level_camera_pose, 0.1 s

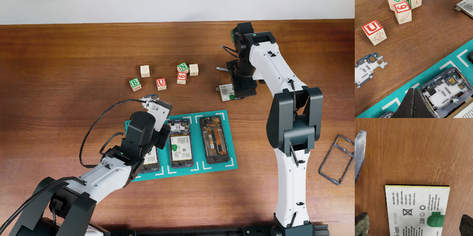R 213 875 442, 0 100 0, 18 0 -98, 82. L -35 824 305, 35 61 71, 90 0 -44, 0. Camera 907, 1 94 35, 100 -1 0
R553719361500600500518500402082 L491706326535561571590500456000

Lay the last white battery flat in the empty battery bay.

R554721360500600500517500401081 L491706326535561571590500455000
